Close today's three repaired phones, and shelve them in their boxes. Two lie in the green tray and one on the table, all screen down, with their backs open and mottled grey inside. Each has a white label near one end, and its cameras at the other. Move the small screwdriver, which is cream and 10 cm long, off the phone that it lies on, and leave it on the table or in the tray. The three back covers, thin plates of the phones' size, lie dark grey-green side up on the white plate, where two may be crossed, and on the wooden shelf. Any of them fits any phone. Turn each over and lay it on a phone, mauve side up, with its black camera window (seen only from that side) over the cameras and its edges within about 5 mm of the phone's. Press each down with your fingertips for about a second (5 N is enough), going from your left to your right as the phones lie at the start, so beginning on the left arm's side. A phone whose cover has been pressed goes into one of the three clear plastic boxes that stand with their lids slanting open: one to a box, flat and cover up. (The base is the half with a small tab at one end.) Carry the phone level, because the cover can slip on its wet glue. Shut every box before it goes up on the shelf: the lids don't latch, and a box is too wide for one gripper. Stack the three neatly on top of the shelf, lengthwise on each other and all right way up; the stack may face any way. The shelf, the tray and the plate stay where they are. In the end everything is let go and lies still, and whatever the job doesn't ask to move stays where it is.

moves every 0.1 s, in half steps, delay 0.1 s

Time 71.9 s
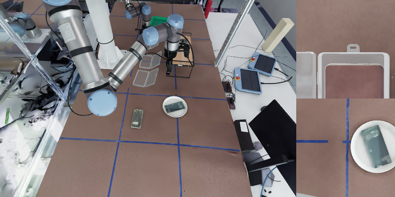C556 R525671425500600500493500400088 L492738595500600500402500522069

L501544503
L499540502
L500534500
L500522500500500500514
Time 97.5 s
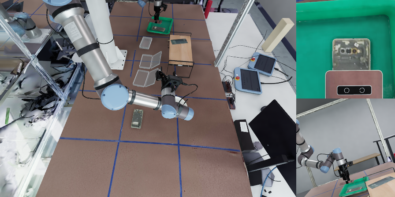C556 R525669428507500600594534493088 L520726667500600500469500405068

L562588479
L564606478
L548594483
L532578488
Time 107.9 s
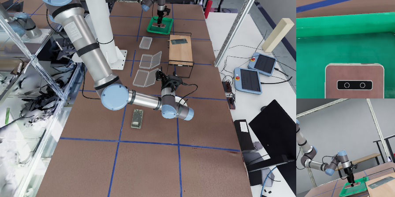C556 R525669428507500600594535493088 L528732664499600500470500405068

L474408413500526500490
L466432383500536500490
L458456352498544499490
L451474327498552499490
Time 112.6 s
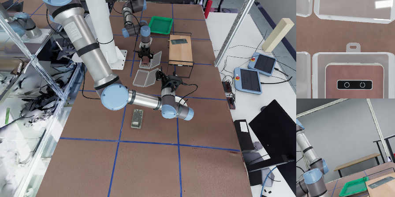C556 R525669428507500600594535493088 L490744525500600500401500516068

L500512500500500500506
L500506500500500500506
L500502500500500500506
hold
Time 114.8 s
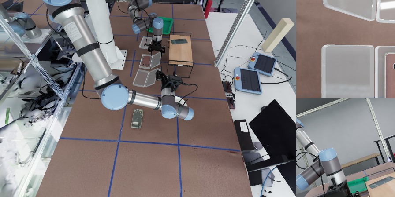C556 R525669428507500600594535493088 L515728523500600500401500516088

L489562503
L472524505
L463494509
L456470510
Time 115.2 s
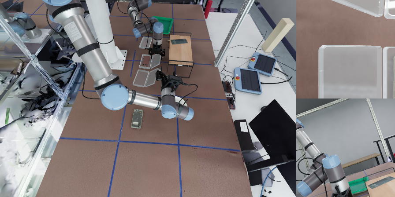C556 R525669428507500600594535493088 L514735523500600500401501516088

L450454512
L440450513
L433448514
L421454516
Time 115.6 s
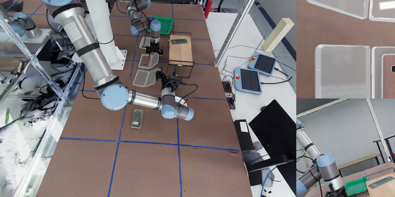C556 R525669428507500600594535493088 L509731524501600500401501516088

L411458517
L395476520
L383492523
L376518523
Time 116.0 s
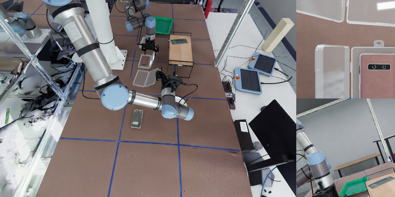C556 R525669428507500600594535493088 L498726526501600500401501516088

L373540524
L383566523
L394586519
L419590515
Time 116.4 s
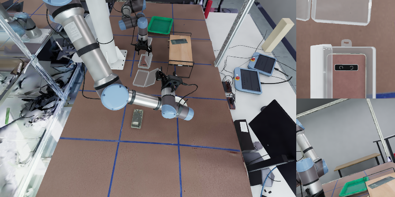C556 R525669428507500600594535493088 L484730528500600500401501516088

L440588510
L460572510
L476556507
L487536507
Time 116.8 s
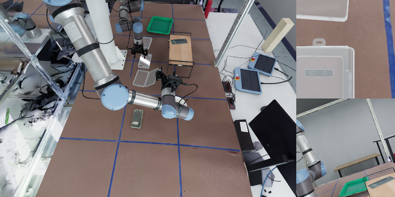C556 R525669428507500600594535493088 L475740529500600500401501516088

L493522505
L498514504
L498508504
L501506503
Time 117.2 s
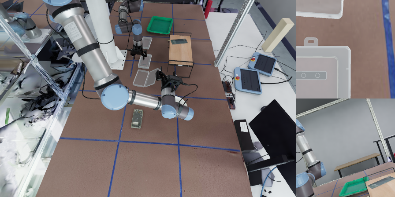C556 R525669428507500600594535493088 L474743529500600500401501516088

L501504503
hold
hold
hold
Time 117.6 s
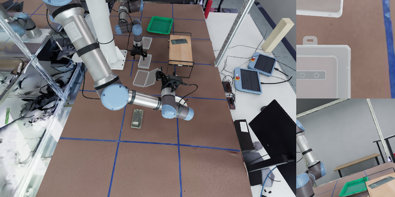C556 R525669428507500600594535493088 L474744530500600500401501516088

hold
hold
hold
L500500500
hold
hold
hold
hold
hold
L500502500
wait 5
L500504500
hold
hold
hold
hold
R499500502499500493500 L499488502
R495498504500500484500 L499472502
R490494510498500462500 L505434503502496501500
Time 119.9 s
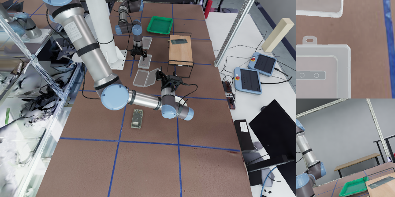C556 R525669428507500600594534493088 L474744530501600500401501516088

R483490518497500443500 L511396501500492500500
R474486527495500417500 L554374509500466500500
R468482533493500396500 L593366517500442500500
R461480538492500382500 L638370527500416500500
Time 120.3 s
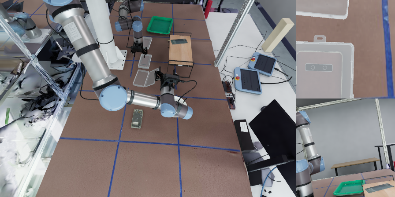C556 R524668429507500600599513493088 L476734531500600500401500511088

R459478541490500372500 L670378536499396502500
R456476542491500365500 L688384539497384501500
R455476544491500363500 L698388542497378501500
R455476544491500363500 L703388542498374499500
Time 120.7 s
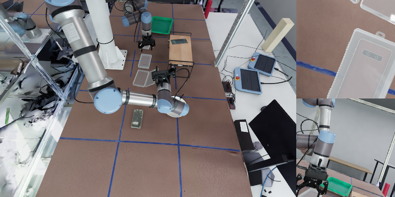C556 R519666434507500600592462493088 L495720535500600500404500472088

R455476544491500363500 L706392544500372500500
R455476544491500363500 L705392546500372500500
R458476543491500363500 L705390546500370500500
R459478541490500372500 L684388548500368500500
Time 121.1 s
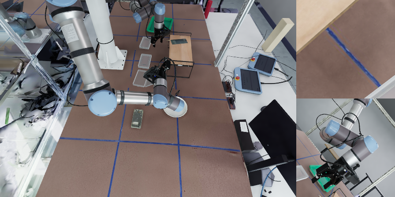C556 R514663439507500600556418496088 L519708540500600500431500427088

R463478539491500379500 L661386551500366500500
R468482533493500396500 L624392549500374500500
R471484528493500412500 L590400547498384499500
R480488521495500434500 L560420537498408499500
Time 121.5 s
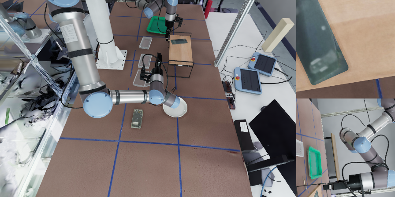C556 R509660444507500600509400499088 L539695546500600501479501402088

R484490516497500451500 L539438528498430499500
R490494510498500470500 L523458517498454499500
R494496506499500481500 L511472508500472500500
R496498503500500491500 L505482503500486500500
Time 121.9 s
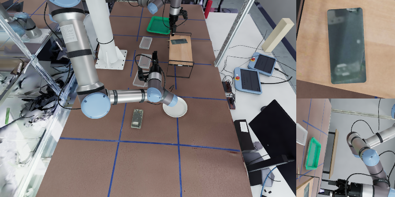C556 R507659446507500600486401501088 L545688550500600500512500401088

L503488499500494500500
L501492498
L501492498
L501494498
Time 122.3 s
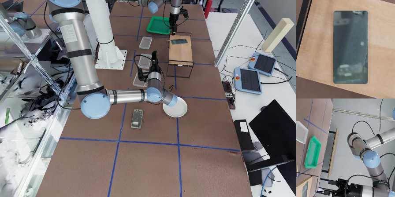C556 R507659446507500600483401501088 L546687551500600501516501401088

L501496498
hold
hold
hold
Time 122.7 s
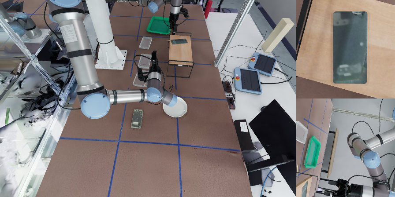C556 R507659446507500600483401501088 L546686550500600500516500401088

hold
L512508502
L522516505
L560536512
L592556519
L625578525500500500494
L647596530500500500494
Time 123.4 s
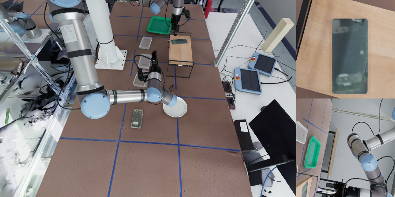C556 R507659446507500600483401501088 L552689551500600500516500401088

L628606529500500500493
L601612523
L566602518
L537588511
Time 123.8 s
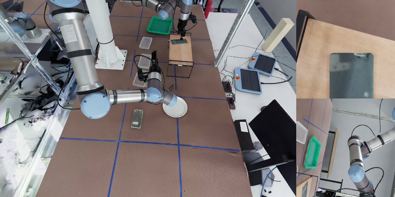C556 R507659446507500600483401501088 L567701554500600500516500401082

L519568506
L508552502
L502536501
L499522502
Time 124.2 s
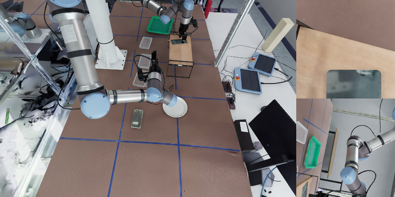C556 R507659446507500600483401501088 L571709555500600500516500401081

L497514501
L497510501
L496508503
L498506504
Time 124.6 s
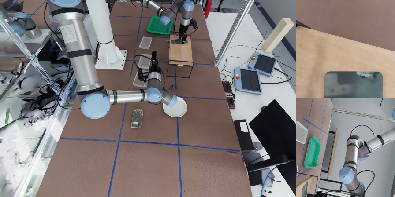C556 R507659446507500600483401501088 L571711555500600500516500401081

L499504502
hold
hold
hold
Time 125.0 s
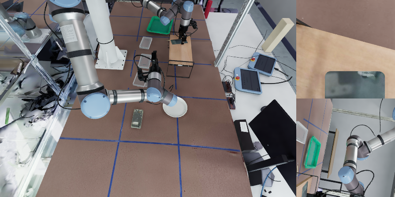C556 R507659446507500600483401501088 L571712555500600500516500401081

L500500500
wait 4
L500496500
L500492500
L500492500500500500494
L500492500500500500494
L501492498500500500494
L503494499
L502496501
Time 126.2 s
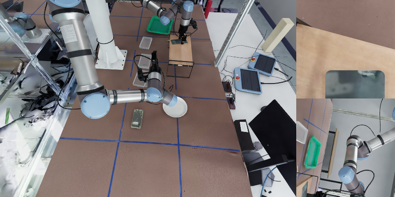C556 R507659446507500600483401501088 L570711555500600500516500401075

hold
hold
hold
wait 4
L501500498500500500476
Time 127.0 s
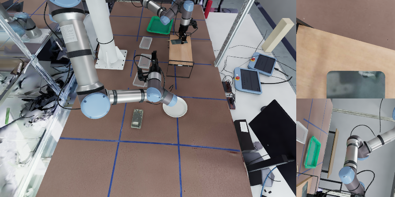C556 R507659446507500600483401501088 L571711556500600500516500401075

L501500498500500500476
L500500500500500500476
hold
L499502502500500500483
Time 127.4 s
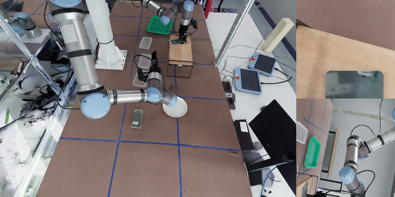C556 R507659446507500600483401501088 L571711555500600500516500401068

L499502502500500500483
L499502502500500500483
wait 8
R500500504 L500488500
R499500506 L500474500
R500500516 L498434499
R498500524 L497396496497500501490
R498500538 L477376471479504500490
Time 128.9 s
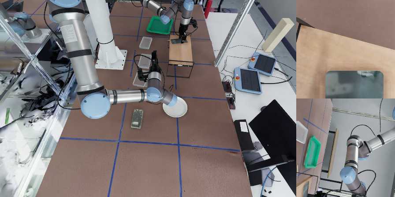C556 R507659447507500600483401501088 L570708556500600500516500401068

R498500549 L455366446462510502490
R498500563 L423378415440514501490
R498500574 L400394395424520502490
R499500586 L382406379413522500490
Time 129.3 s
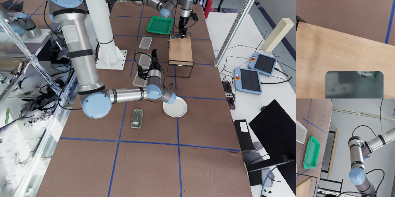C556 R507659453507500600483401501088 L564692548499599483512483402068

R498502595 L370412370405524498490
R498502599 L363414366403524495490
R498502599 L357418365401524494490
R497500594 L354418366399522493490
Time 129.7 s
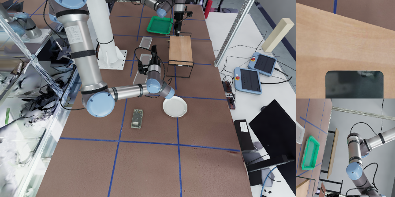C556 R507659463507500600483401501088 L552683534498587451504451413068

R497500589 L354418366398520490490
R497500580 L357420370398518490490
R496500573 L358418368398516487490
R497500564 L361418371400514487490
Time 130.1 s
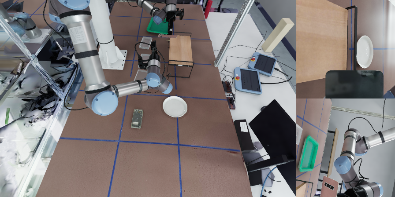C556 R507659473507500600483401501088 L536674518496560420494420440068

R497500555 L364418373400512487490
R497500546 L378424386411508488490
R499500540 L393432400420506488490
R497500530 L417448423439502492490
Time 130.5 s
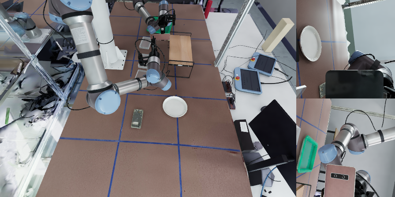C556 R507659480507500600483401501088 L518664501493520402486403481068

R499500522 L438460443454502493490
R499500515 L459474462471500495490
R499500511 L476484478483500498490
R499500506 L487490486489500499490
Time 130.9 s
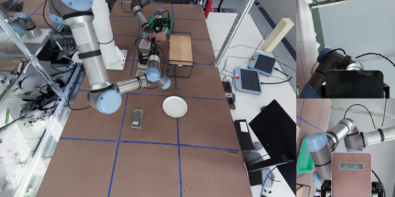C556 R507660483507500600483401501088 L512660495493503400483401498068

R498500504 L493494492
L497496494
L498498495
L498498495
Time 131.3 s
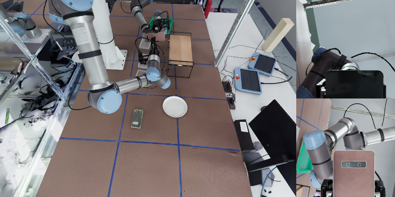C556 R506660483507500600483401501088 L511659494493500400483401501068

hold
hold
hold
hold
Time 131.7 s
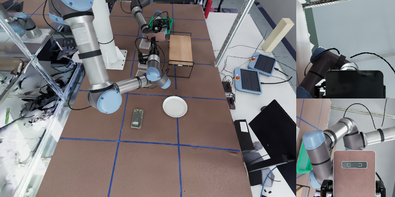C556 R506660483507500600483401501088 L510659494493500400483401502068

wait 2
R493500517
R484502534
R475504566498500499500
R468506592
R474504589
R482502579
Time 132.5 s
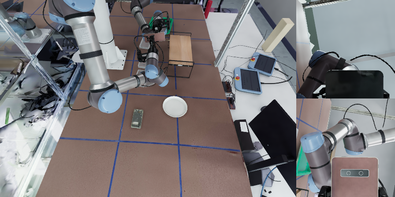C556 R504660490507500600483401501088 L510659493493500400483401502068

R491502554
R495500534
R498500520500500500463
R499500511500500500463
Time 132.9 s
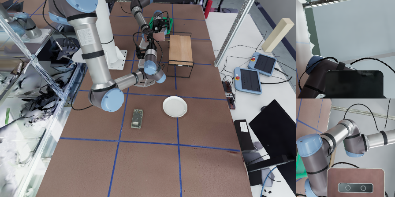C556 R502660497507500600483402502088 L510659494493500400483401501068

R499500506500500500463
hold
R501500503500500500472
R500500500499500502483
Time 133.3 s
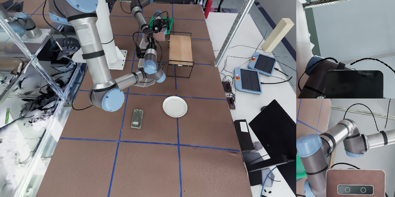C556 R502660498507500600483402502068 L510659494493500400483401501068

R500500500499498502483
R500500500499498502483
hold
hold
hold
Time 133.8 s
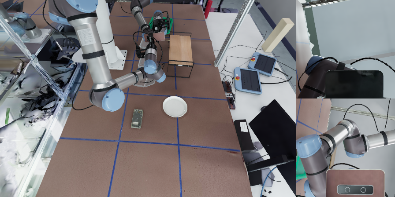C556 R502660498506501600483401502068 L510659494493499400483401502068

hold
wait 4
L500500500502500501520
L500500500502500501520
L501500503502500501520
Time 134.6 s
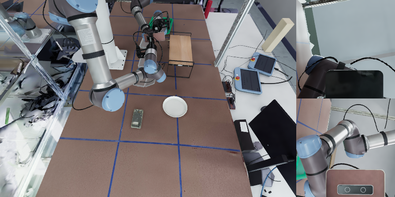C556 R502660498506501600483401502068 L510659494493500400483401502068

L501500503500500500520
L501500503500500500515
hold
R500502479 L501500514
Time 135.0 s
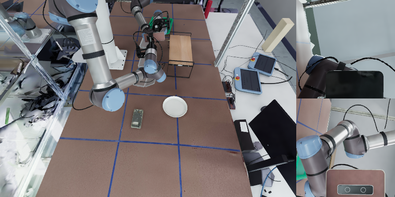C556 R502660498506501600483401502068 L510659494493500400483401501088

R499500461 L501502528
R490510417490502510490 L503502565
R485522378480502523490 L505502599
R474540347464506544490 L498522638512500500500
R464554328451510564490 L491538663521502500500
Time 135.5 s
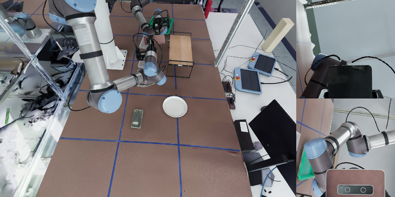C556 R501661490506505600487401505068 L511659501493500400483401501088

R458566318440516577490 L479564680534502500493
R455574311435522585490 L468584688544502499493
R451576309432530588490 L462598691552504501489
R451578307430538587490 L456606693555504500489
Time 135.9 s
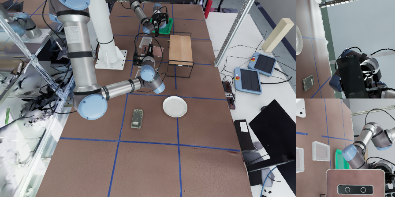C556 R497671466507533594521407531068 L508668524492515401483402487083

R451578307429546584490 L455610694559504500490
R449578306428550582490 L455612694559502500491
R449576306428558577490 L454612696559502500490
R447576305428562573490 L453612695559502500491
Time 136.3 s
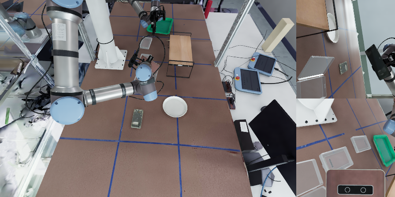C556 R492679445507559580553430547068 L504679545491535407483407467075

R447576305429568568490 L453612695559502500490
R447576305429572564490 L453612695559502500492
R445576304428576556490 L453612695559502500491
R444576301428580549490 L454614696560502499492
